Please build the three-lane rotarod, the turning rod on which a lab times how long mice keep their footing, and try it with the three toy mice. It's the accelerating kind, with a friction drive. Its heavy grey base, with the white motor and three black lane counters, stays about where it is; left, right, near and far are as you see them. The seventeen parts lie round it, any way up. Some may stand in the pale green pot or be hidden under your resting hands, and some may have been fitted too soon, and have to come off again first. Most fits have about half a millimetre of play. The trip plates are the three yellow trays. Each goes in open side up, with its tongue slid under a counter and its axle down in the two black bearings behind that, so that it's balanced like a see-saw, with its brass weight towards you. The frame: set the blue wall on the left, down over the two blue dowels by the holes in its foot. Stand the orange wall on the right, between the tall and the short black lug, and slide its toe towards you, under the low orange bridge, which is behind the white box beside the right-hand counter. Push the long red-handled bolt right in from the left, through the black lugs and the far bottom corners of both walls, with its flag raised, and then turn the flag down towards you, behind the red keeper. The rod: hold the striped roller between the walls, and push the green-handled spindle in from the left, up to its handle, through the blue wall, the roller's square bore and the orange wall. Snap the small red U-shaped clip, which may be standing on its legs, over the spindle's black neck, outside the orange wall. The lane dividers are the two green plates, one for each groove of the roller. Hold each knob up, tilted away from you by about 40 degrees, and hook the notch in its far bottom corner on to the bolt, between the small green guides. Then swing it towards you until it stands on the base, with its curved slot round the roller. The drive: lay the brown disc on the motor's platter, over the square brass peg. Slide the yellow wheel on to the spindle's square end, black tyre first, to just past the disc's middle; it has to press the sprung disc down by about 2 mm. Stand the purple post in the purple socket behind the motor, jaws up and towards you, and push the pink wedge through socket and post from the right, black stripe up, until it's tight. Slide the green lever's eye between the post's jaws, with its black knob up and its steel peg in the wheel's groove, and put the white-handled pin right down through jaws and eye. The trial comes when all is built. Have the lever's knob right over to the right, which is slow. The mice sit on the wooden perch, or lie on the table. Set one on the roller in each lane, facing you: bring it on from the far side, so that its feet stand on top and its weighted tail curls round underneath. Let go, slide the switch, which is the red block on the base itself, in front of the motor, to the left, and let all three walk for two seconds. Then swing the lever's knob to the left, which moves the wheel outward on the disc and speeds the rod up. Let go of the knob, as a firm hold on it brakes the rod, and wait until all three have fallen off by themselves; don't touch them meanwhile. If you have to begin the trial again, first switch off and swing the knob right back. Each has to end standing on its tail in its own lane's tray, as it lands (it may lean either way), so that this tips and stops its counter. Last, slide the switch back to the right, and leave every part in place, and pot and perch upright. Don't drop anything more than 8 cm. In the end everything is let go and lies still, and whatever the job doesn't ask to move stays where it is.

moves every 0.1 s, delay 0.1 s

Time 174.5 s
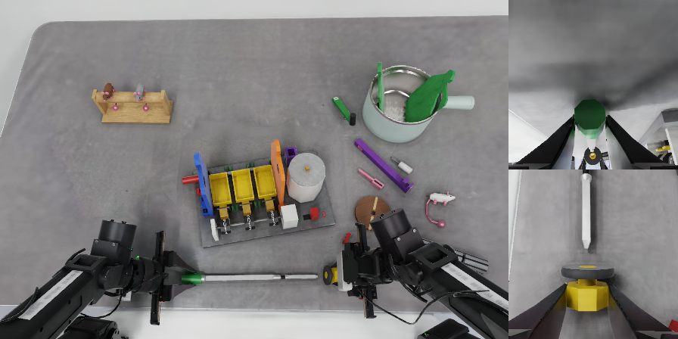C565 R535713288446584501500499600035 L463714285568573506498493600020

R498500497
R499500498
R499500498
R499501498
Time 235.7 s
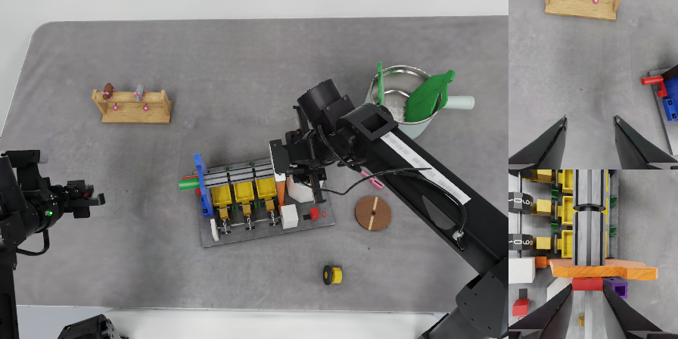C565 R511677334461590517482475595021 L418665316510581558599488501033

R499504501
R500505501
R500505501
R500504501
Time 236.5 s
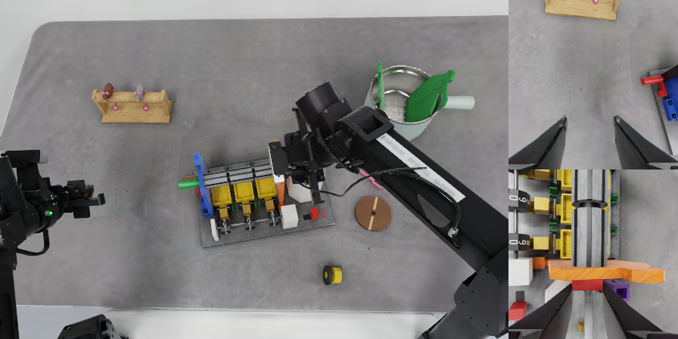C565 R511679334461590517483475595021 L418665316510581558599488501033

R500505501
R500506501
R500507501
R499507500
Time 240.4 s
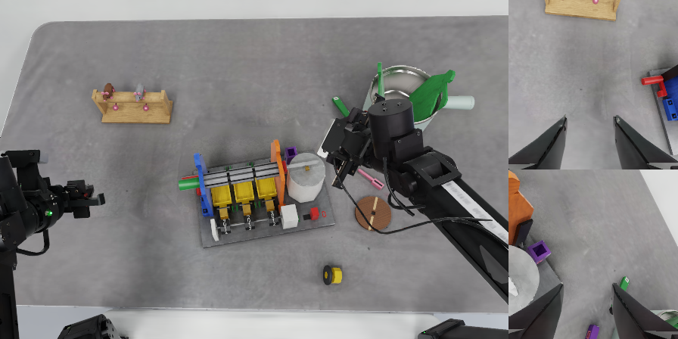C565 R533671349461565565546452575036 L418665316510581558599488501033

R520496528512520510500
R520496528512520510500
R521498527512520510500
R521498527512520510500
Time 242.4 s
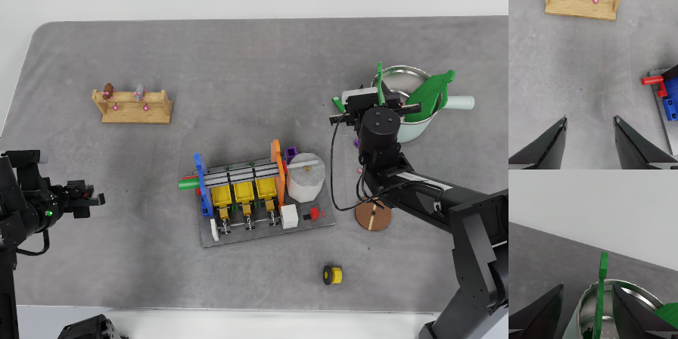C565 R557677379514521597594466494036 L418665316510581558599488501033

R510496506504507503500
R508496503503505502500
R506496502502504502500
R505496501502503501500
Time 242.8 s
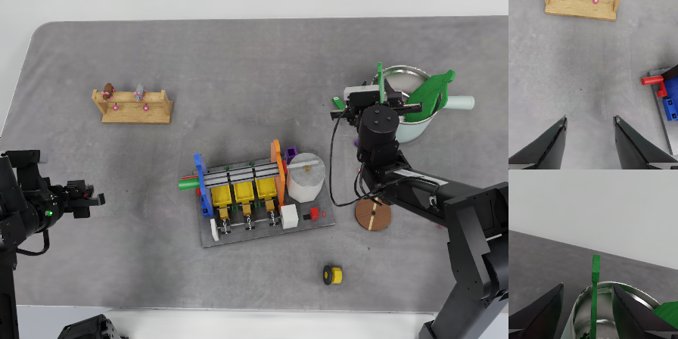C565 R558677380517519597594469489036 L418665316510581558599488501033

R505497501501503501500
R505497500501503501500
R505498500501503500500
R504498500
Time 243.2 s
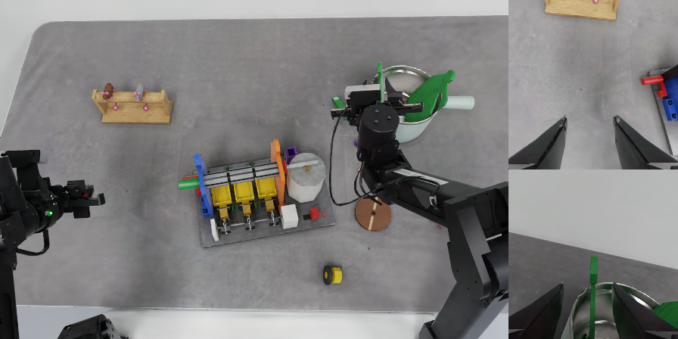C565 R559676380518518597594469488036 L418665316510581558599488501033

R502498501
hold
hold
hold
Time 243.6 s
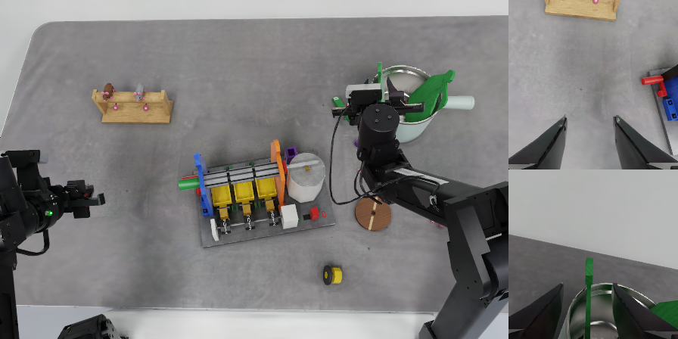C565 R560676380520517596594470486036 L418665316510581558599488501033

hold
R502502508500500501485
R504503515500500501485
R503504514500500501491
R501504512
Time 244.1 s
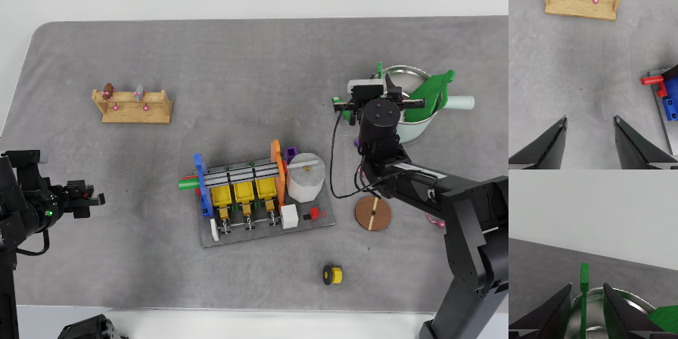C565 R561676384521517596594470484022 L418665316510581558599488501033

R499504511
R501503510
R499503505
R499503505
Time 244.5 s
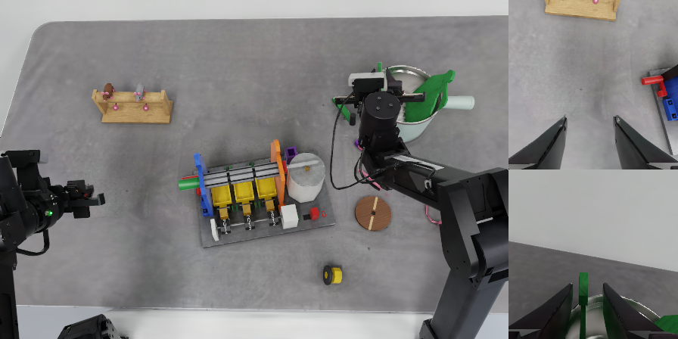C565 R562677387522517596594470484022 L418665316510581558599488501033

R499503506
R500504506
R500504505
R499503505
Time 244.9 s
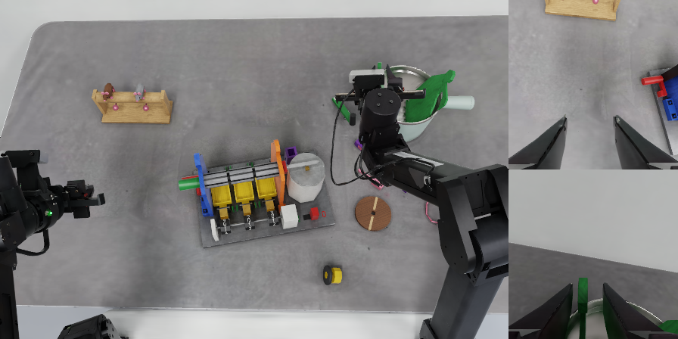C565 R562677390522517596594470484022 L418665316510581558599488501033

R499503504
R499503503
R498503501
R498503501
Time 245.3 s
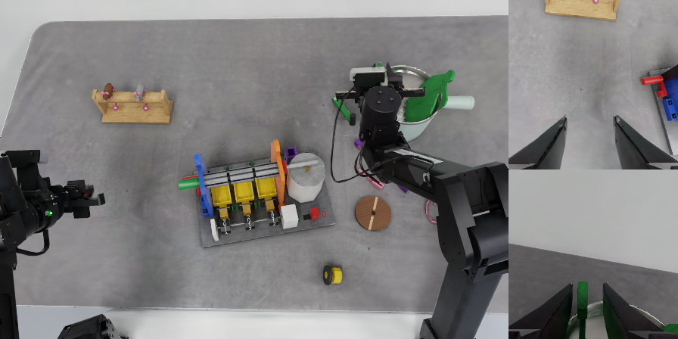C565 R563677391521517596594470484022 L418665316510581558599488501033

R498503500499499500479
R498502500499499500479
R498502500499499500490
R499501500499499500494
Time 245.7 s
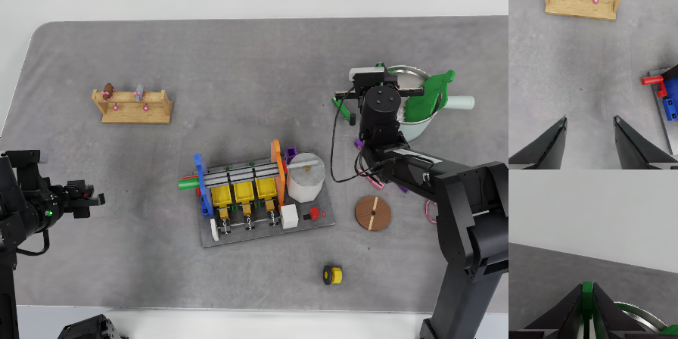C565 R562678391520517596594470485007 L418665316510581558599488501033

R500501500500500500494
R500501500500500500494
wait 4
R500496500
R500490500
R497480500
R495470500
R494463501
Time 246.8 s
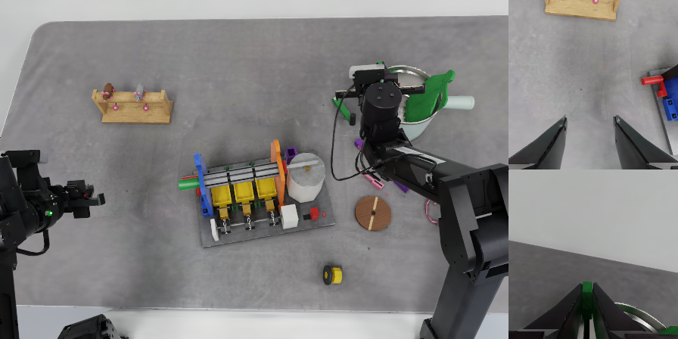C565 R562675391520519596594470486007 L418665316510581558599488501033

R495463500
R493464500
R493462500
R493460500
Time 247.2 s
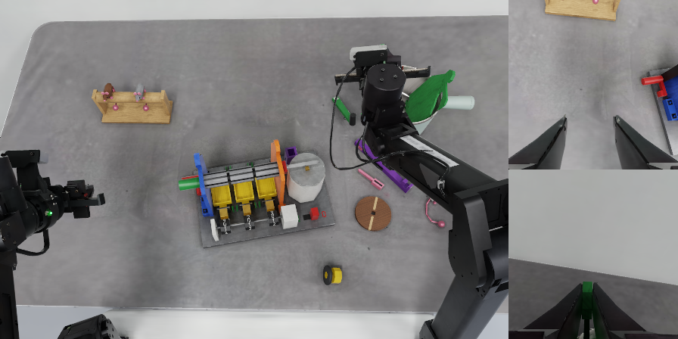C565 R560663392520518596594470486007 L418665316510581558599488501033

R492460499
R496468499
R499476498
R490474506498499502494
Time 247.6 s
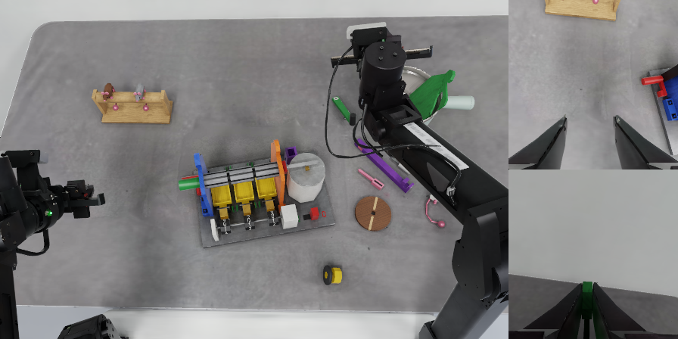C565 R556651392519518596594470487007 L418665316510581558599488501033

R481467513497497504494
R470473510497496505494
R462490504495496504494
R460498501494496503494
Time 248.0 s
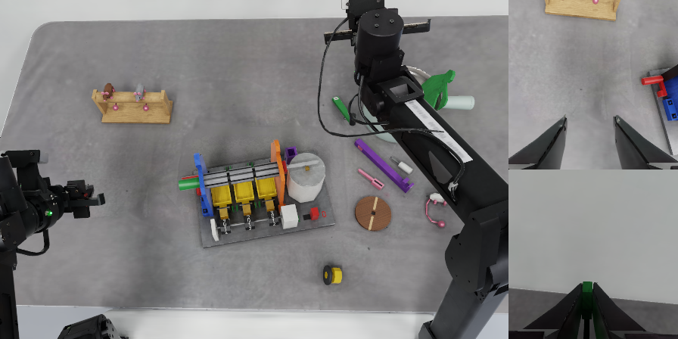C565 R549641397516521596596474490007 L418665316510581558599488501033

R464499498495497504494
R465499495496497504494
R466501494496498504494
R466504491496498504494
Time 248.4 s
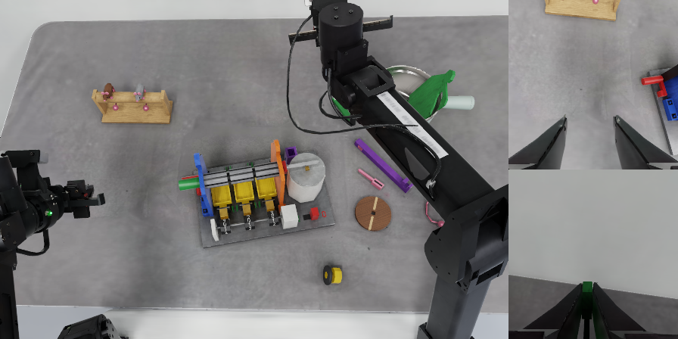C565 R533641396508528596598478499007 L418665316510581558599488501033

R466505489496498504494
R467504488496498504494
R466504486496497504494
R468506485496498504494
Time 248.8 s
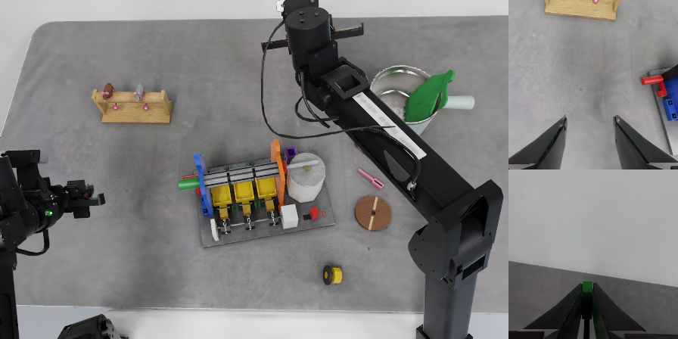C565 R520644392502534594598483504007 L418665316510581558599488501033

R469506485497498504494
R469506482497498504494
R470505480497498505494
R471504480497498505494
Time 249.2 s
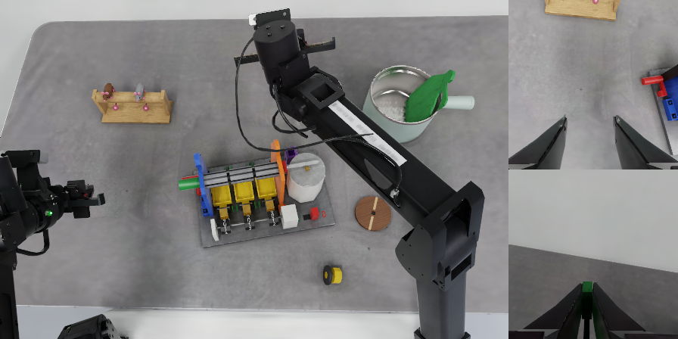C565 R507648386496540592599488509007 L418665316510581558599488501033

R472504478497498504494
R474504476496498504494
R475504475496498504494
R481502471497498504494
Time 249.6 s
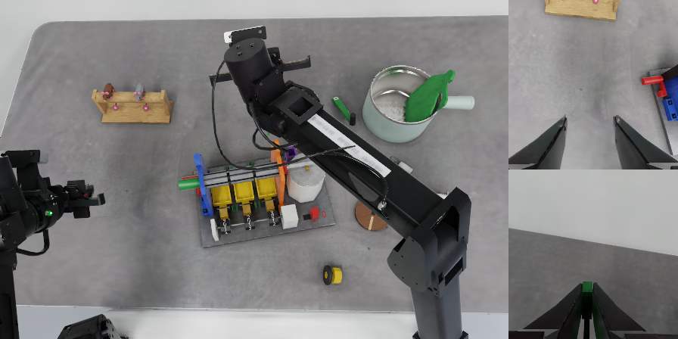C565 R495651377490544589599494515007 L418665316510581558599488501033

R487500467497498505494
R493497470498498504494
R497502486495500502494
R499510499492501500494
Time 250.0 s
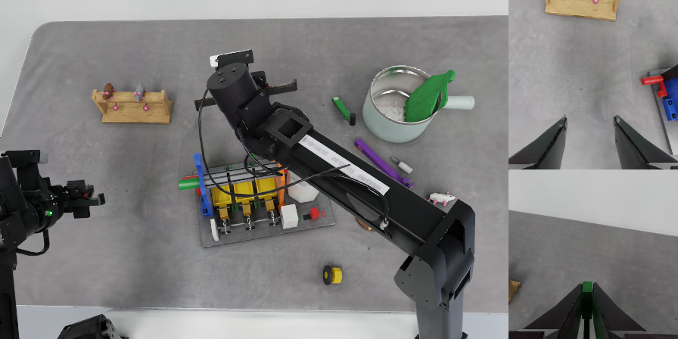C565 R489653366484549586598499519007 L418665316510581558599488501033

R501517504491501499494
R503513503494500499494
R501507502495500499494
R500504502496500500494
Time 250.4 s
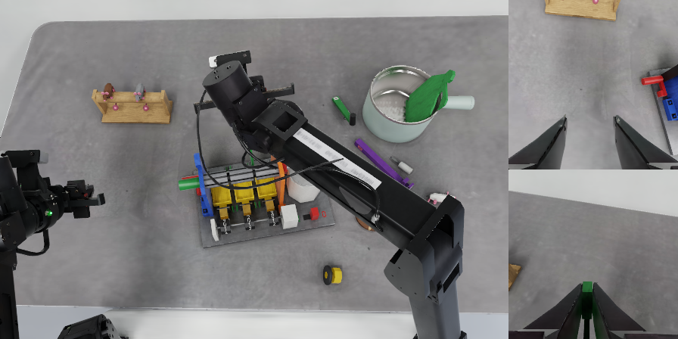C565 R489658367484557581598499519007 L418665316510581558599488501033

R500506502496500500494
R501508502496500499494
R500506503496501499494
R500505502496501499494
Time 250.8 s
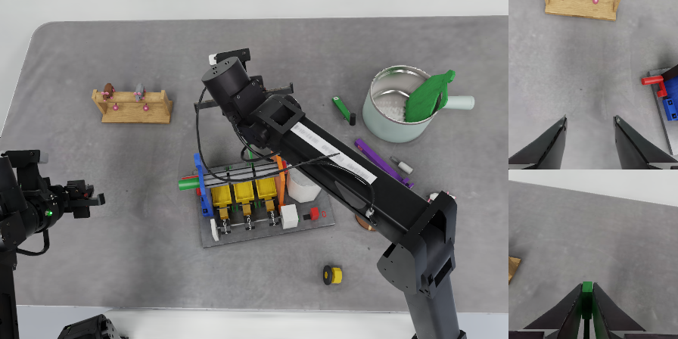C565 R488661367485562577598500520007 L418665316510581558599488501033

R501506502496500499494
R501503501
hold
R501497501
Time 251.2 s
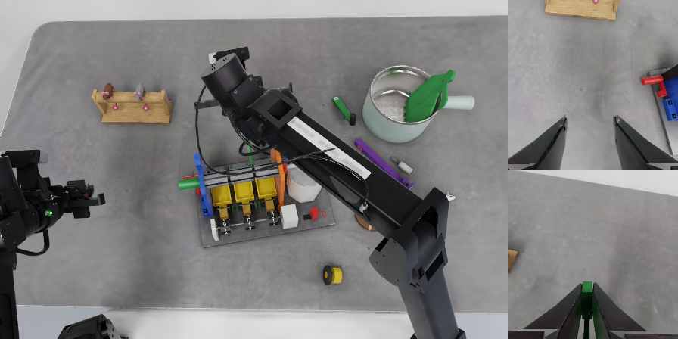C565 R488664368485565574598500520007 L418665316510581558599488501033

R500497501
R500497501
R500497501
hold
hold
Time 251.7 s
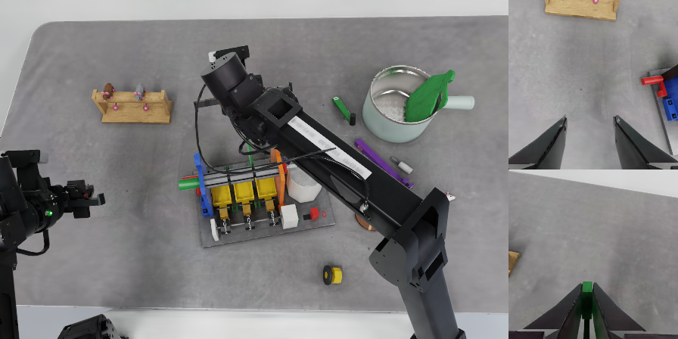C565 R488663368485565575598500520007 L418665316510581558599488501033

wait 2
R501503500499501500494
R501506499498500500494
R501508499497500499494
R500507499497500499494
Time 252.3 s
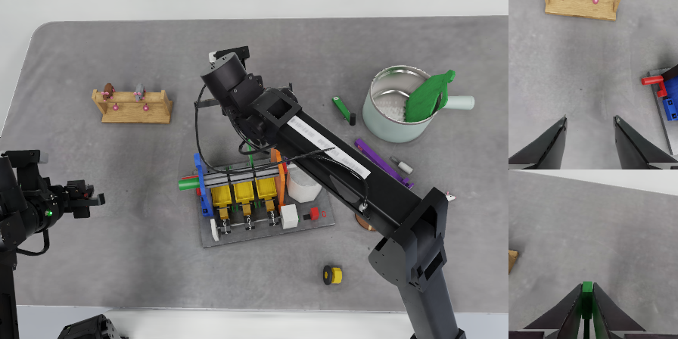C565 R489664368486566574598500519007 L418665316510581558599488501033

R499508498496499500494
R499508498496499500494
R499508498496499500494
R499507498497500500494
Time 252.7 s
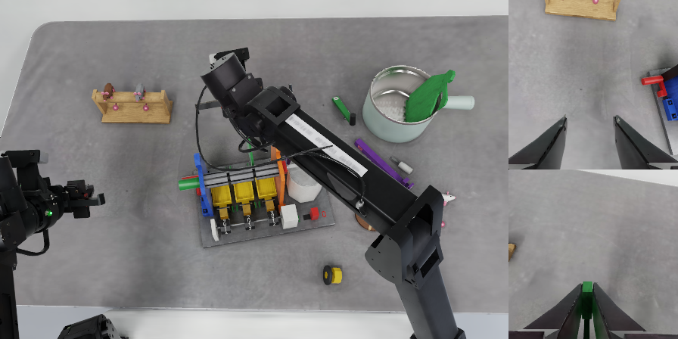C565 R489666368486569571598500519007 L418665316510581558599488501033

R499507498497500500494
R499507498496500500494
R499508498496499500494
R500507498497499500494
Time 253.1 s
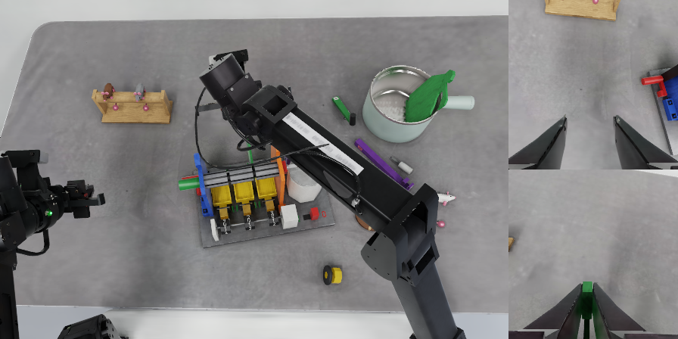C565 R489669367487572569598500519007 L418665316510581558599488501033

R500507499497500500494
R500509498496500500494
R500510497495500500494
R500507498496499500494
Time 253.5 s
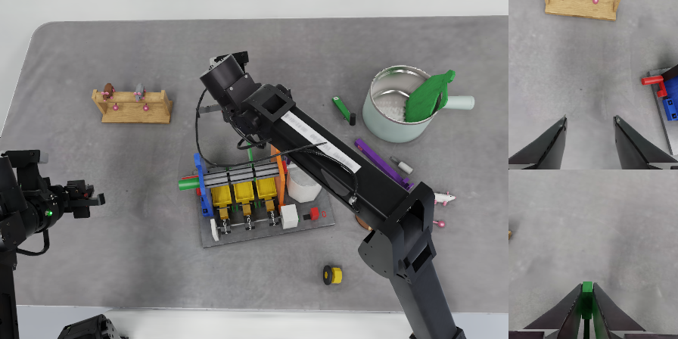C565 R489671367487574566598500519007 L418665316510581558599488501033

R500505497
R500506495
R499504496
R499500496
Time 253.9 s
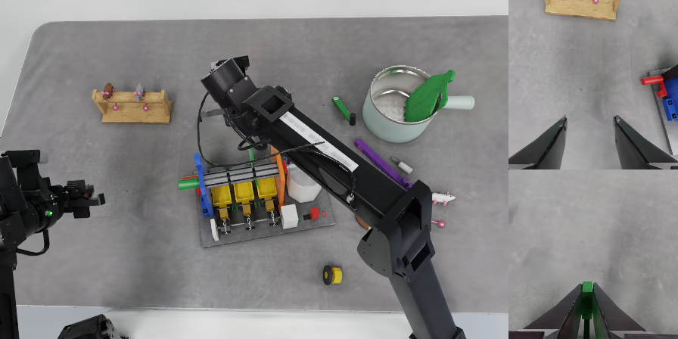C565 R489675366488577563598499519007 L418665316510581558599488501033

R500499496
R500499497
R499498498
R499498499
